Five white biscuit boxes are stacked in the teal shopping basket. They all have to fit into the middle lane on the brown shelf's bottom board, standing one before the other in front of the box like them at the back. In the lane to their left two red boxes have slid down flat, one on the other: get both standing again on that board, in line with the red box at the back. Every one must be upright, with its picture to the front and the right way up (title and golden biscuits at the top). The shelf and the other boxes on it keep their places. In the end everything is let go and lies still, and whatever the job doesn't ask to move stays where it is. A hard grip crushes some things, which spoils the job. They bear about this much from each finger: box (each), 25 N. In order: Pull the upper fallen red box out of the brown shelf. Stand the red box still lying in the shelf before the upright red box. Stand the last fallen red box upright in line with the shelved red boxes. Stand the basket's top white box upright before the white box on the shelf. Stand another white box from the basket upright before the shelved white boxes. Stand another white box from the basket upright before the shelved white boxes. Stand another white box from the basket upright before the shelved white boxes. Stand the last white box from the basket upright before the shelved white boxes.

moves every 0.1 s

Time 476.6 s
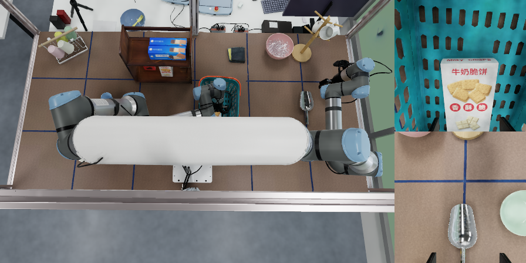C578 R702847401488599502599512501087 L533892364500593463600500500088

L500515498
L500507499
L500503499
hold
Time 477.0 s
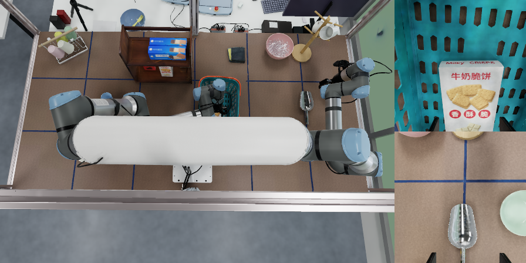C578 R702847401488599502599512501087 L533896364500592462600500500088

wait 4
L501507501
L501514501
L501516502
L501515501
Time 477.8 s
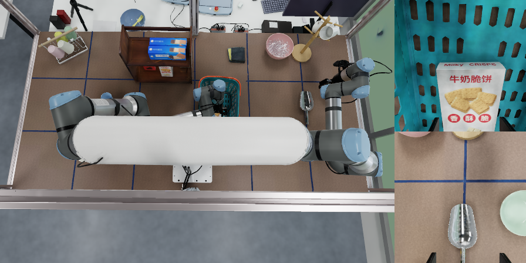C578 R702847401488599502599512501087 L533898364500592462600500500088

L500510501501500500487
L500505501501500500487
L500502501501500500487
hold
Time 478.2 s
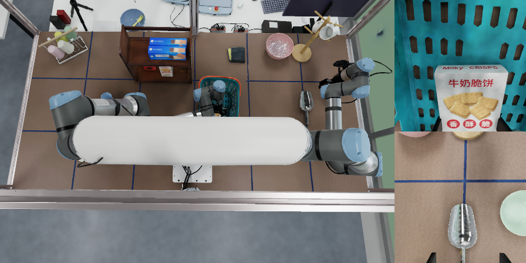C578 R702847401488599502599512501087 L534900364500593462600500500077

L499491501501500500495
L498481501
L496462504505500500500
L492447507509500500500
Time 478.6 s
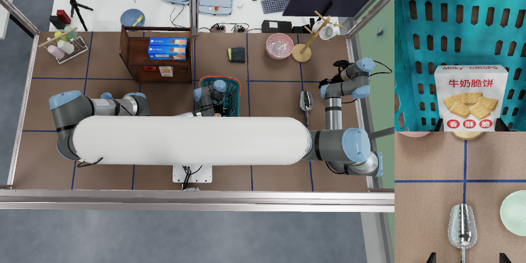C578 R702847401488599502599512501087 L534895364500593464600500500075

L489426511514500500500
L486409514517500500500
L484396515520500500500
L483389516521500500500
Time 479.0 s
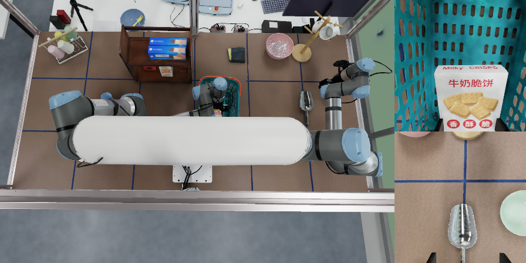C578 R702847401488599502599512501087 L533878366500597474600500500075

L482385517522500500500
L482383517522500500500
L475384519522500500500
L471384521522500500500
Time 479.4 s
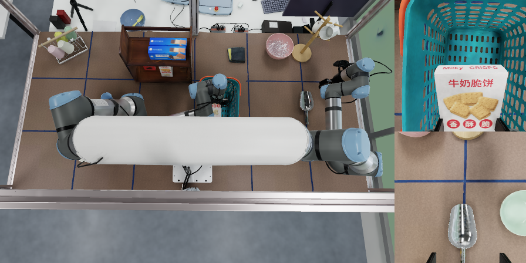C578 R702847401488599502599512501087 L528847370500600494600500500075

L451400527520500500500
L434415532518499500500
L415447537513500500500
L401476539509500500500
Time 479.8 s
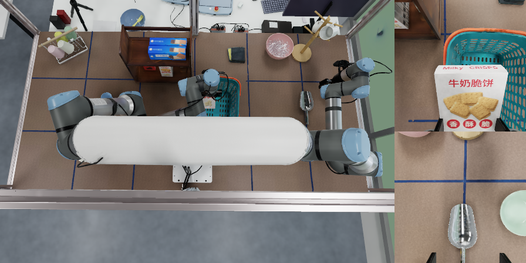C578 R702847401488599502599512501087 L514826377501600509600499500075

L396504541508500500500
L394523543508500500500
L398539546512500500500
L402549549517500500500
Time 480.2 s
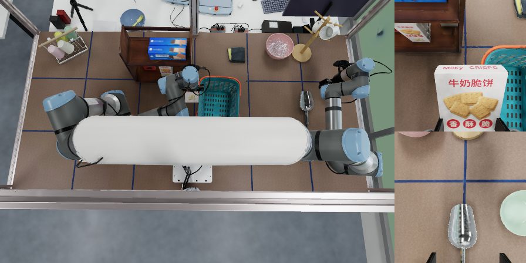C578 R702847401488599502599512501087 L490830388501599516600499500075

L410558554525500500500
L416565558531500500500
L425571561538500500500
L432576562543500500500
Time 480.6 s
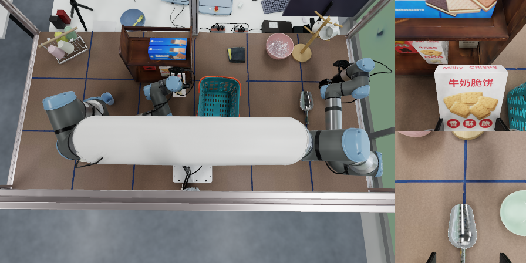C578 R702847401488599502599512501087 L470846402501592540600499499075

L436578563548500500500
L438580564550500500500
L442574561551500500500
L445567559551500500500
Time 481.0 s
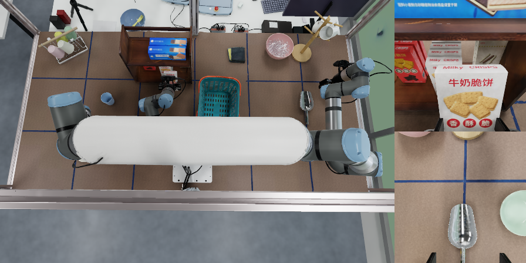C578 R702847401488599502599512501087 L458863416502572569600499499075

L454550548545500500500
L462535538539500500500
L473520524527499500500
L482511514517499500500
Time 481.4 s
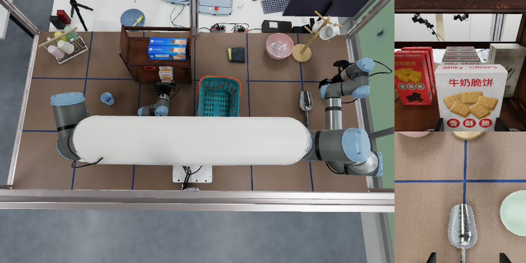C578 R702847401488599502599512501087 L448875428502541591600499498075

L490505507509499500500
L495502504504500500500
L497501502
L498500501
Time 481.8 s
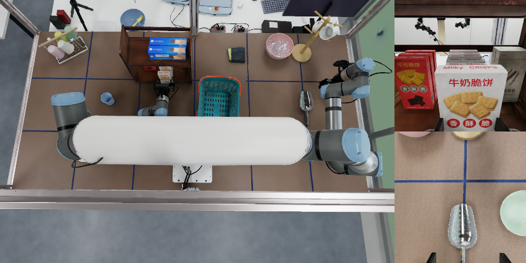C578 R702847401488599502599512501087 L447876430502536593600499498075

hold
hold
hold
hold
L499504510
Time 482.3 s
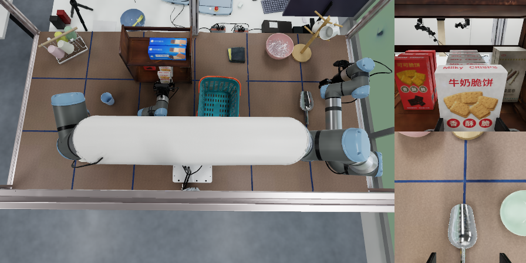C578 R702847401488599502599512501087 L446876430502535594600499498075

L499508521499500501500
L500510529
L501509534
L502509527
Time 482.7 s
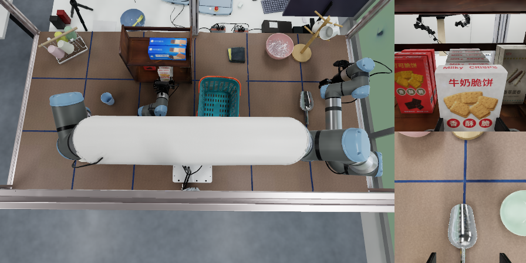C578 R702847401488599502599512501087 L446878435502536593600500498075

L502508519
L502508511
L502508505
L501506503
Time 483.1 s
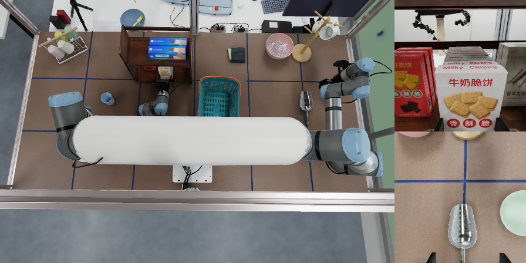C578 R702847401488599502599512501087 L446880439502536593600501498075

L501504501
L501502501
hold
L502500500
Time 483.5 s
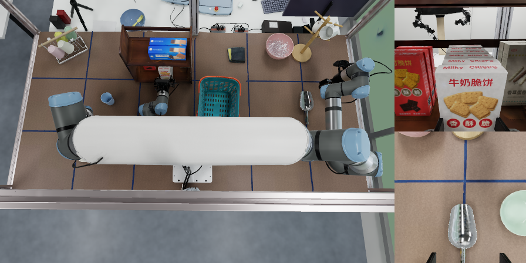C578 R702847401488599502599512501087 L446881439502536593600501498075

L502500500
L502500500
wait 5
L500500500500500500513
L500500501500500500513
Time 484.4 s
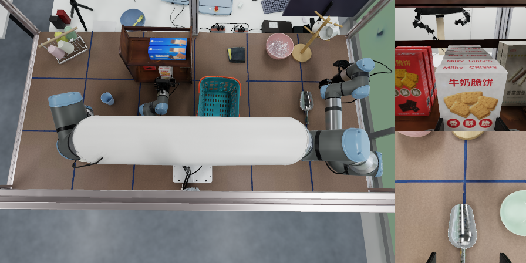C578 R702847401488599502599512501087 L446881439502536593600500498075

L500500501500500500513
L500500501500500500513
L500500490500500500505
L499499480
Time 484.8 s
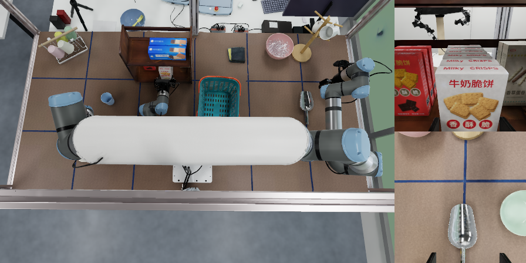C578 R702847401488599502599512501087 L446881439502536593600500498088

L499490466493499500500
L499482456487499500500
L499470449478499500500
L499460445471500500500
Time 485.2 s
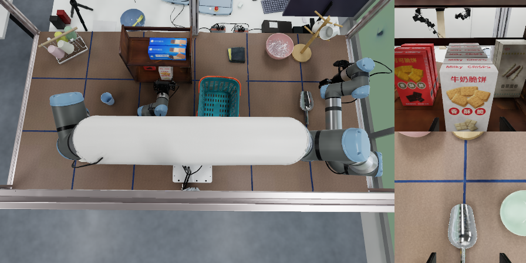C578 R702847401488599502599512501087 L447879432501542591600500499088

L498459451471500500500
L497460458473500500500
L496470471480500500500
L497480481487500500500
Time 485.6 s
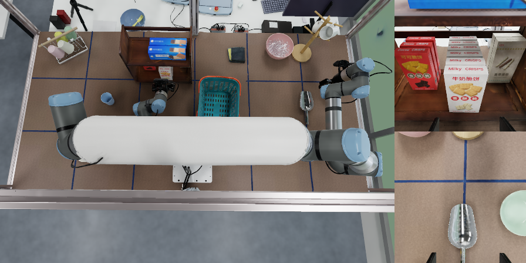C578 R702847401488599502599512501087 L447869420501564577600500498088

L497489490493500500500
L498494495497500500500
L498497498
L498498499
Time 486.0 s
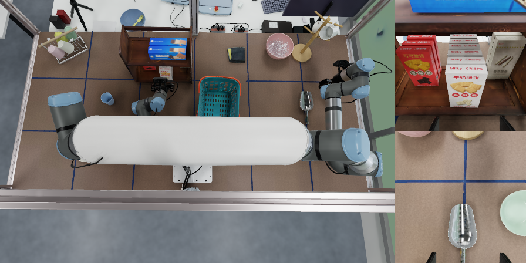C578 R702847401488599502599512501087 L446867418502567574600500498088

hold
hold
hold
hold
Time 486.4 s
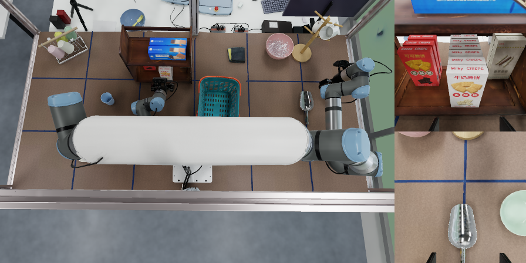C578 R702847401488599502599512501087 L446866418501567574600500498088

hold
hold
hold
hold
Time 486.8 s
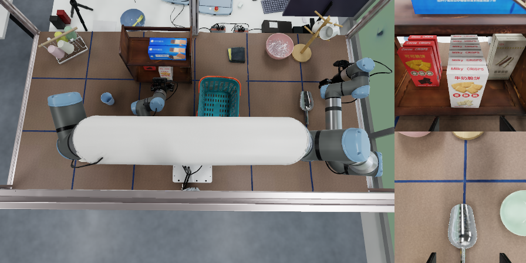C578 R702847401488599502599512501087 L446866418501567574600500498088

hold
hold
hold
hold
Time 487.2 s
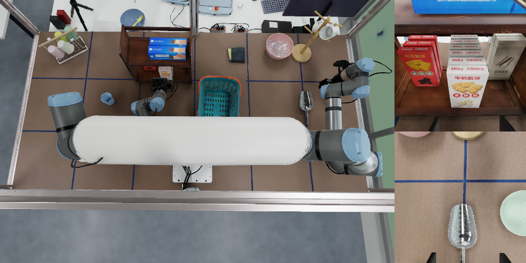C578 R702847401488599502599512501087 L446866418501567574600500498088

hold
hold
hold
hold
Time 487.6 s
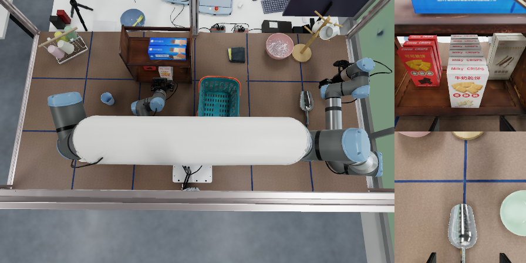C578 R702847401488599502599512501087 L446866418501567574600500498088

done
